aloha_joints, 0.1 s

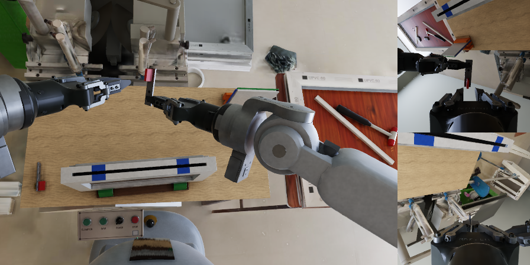R joints 101 46 -115 133 1 14 -7, 375 15 486, 42 72 -55, -35 68 64, 3. L joints -100 -17 100 -129 -4 -32 41, 377 68 551, 48 -67 -56, 36 74 -57, 24. Camera 142 9 1068, 27 -15 -95, 0 -99 16
[-1.749, -0.301, 1.747, -2.246, -0.064, -0.563, 0.723, 0.23, 1.771, 0.799, -2.013, 2.315, 0.026, 0.248, -0.126, 0.03]

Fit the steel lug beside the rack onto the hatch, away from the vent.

[-1.724, -0.308, 1.738, -2.249, -0.013, -0.570, 0.679, 0.24, 1.772, 0.799, -2.013, 2.315, 0.026, 0.247, -0.126, 0.00]
